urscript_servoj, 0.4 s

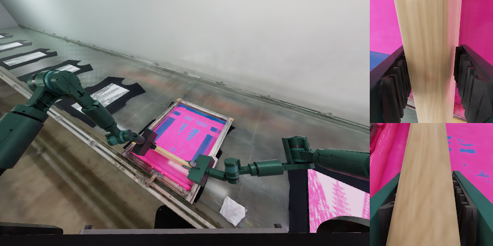R joints -57 73 5 -88 -15 37 60, 374 -7 94, 46 69 -56, 86 -51 7, 26. L joints -14 84 79 -102 -21 23 -46, 499 209 109, 38 -12 -92, -77 51 -38, 30. Torso joints 30. Base. Camera 60 -3 833, 66 0 -75, -1 -100 0
servoj([-1.0001, 1.2821, 0.0953, -1.5373, -0.2703, 0.6442, 1.0469]) # right
rq_move(173) # right
servoj([-0.2453, 1.4580, 1.3829, -1.7867, -0.3599, 0.4025, -0.8098]) # left
rq_move(159) # left
set_torso([0.030])
set_base([0.000, 0.000, 0.0000])

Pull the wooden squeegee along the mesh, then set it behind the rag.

servoj([-1.0069, 1.2859, 0.1008, -1.5413, -0.2548, 0.6468, 1.0508]) # right
rq_move(187) # right
servoj([-0.2443, 1.4518, 1.3797, -1.7981, -0.3528, 0.4145, -0.8116]) # left
rq_move(166) # left
set_base([0.000, 0.000, 0.0002])
